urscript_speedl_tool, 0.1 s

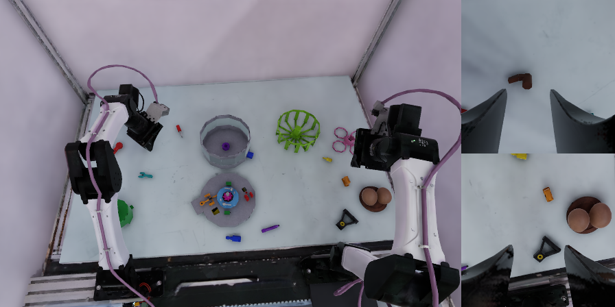R 364 708 368, 8 86 50, 99 0 -16, 51. L -322 882 543, 18 97 19, 76 -1 -65, 44. Camera 923, -1 87 49, 100 1 0

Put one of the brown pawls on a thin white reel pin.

speedl(in_tool([0.000, 0.000, 0.000, 0.00, 0.00, 0.00]), a=5) # right
rq_move(98) # right
speedl(in_tool([0.001, 0.002, 0.024, 0.00, 0.00, 0.00]), a=5) # left
rq_move(126) # left
